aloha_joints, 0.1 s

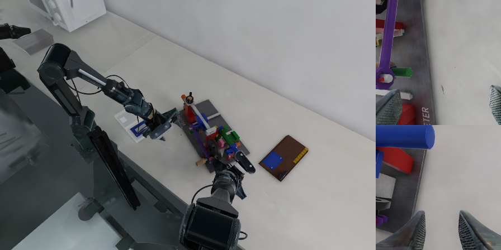R joints 21 74 -16 -3 5 38, 229 -217 70, 52 17 -84, -14 -95 -28, 33. L joints -43 86 -33 7 10 64, 220 66 84, 37 -39 -84, -79 35 -50, 84. Camera -153 -356 907, 44 39 -81, 67 -75 0
[-0.752, 1.507, -0.572, 0.124, 0.172, 1.109, 0.84, 0.371, 1.297, -0.271, -0.050, 0.082, 0.668, 0.33]

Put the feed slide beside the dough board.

[-0.703, 1.454, -0.594, 0.140, 0.359, 1.107, 0.86, 0.207, 1.385, -0.224, -0.010, -0.137, 0.476, 0.34]
